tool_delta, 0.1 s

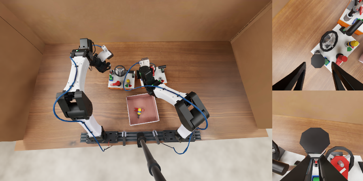R 43 756 418, -16 47 87, 98 0 18, 11. L -188 721 407, 36 88 30, 67 -2 -74, 52. Camera 899, 0 95 31, 100 0 0

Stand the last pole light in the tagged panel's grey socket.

R483503509500496499489 L511500485502504502501
